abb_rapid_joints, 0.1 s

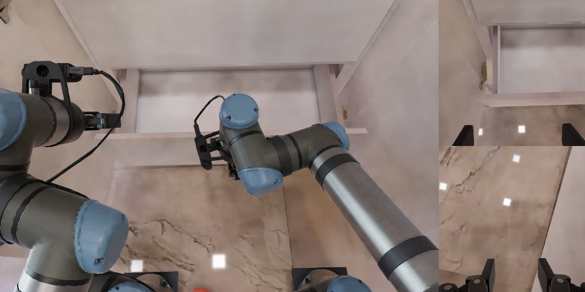R joints 107 -95 120 -114 -88 -88, 353 8 338, -1 5 -100, 97 25 0, 47. L joints 71 -126 111 -101 -81 -17, 373 302 596, 47 -2 -88, -2 -100 1, 88. Camera 67 40 1170, 39 0 -92, -3 -100 -1
T_ROB_R: MoveAbsJ [107.2,-95.3,120.3,-114.2,-88.3,-87.6], vmax, fine, tool0;
T_ROB_R: g_MoveTo 47.1;
T_ROB_L: MoveAbsJ [70.6,-126.0,111.5,-100.8,-81.3,-16.9], vmax, fine, tool0;
T_ROB_L: g_MoveTo 87.6;

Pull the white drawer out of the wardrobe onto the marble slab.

T_ROB_R: MoveAbsJ [105.6,-91.0,111.0,-109.9,-90.0,-81.2], vmax, fine, tool0;
T_ROB_R: g_MoveTo 44.3;
